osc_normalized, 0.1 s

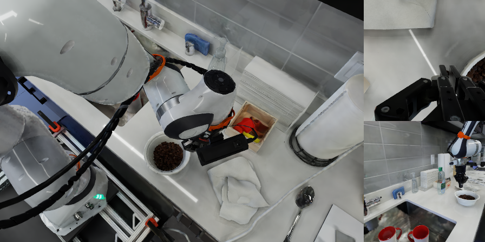R 323 -209 80, -10 -1 -100, -88 46 8, 9. Camera 82 -335 822, 34 29 -90, 66 -75 1

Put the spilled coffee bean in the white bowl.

[-0.039, 0.047, 0.028, -0.004, 0.007, -0.038, 1.00]
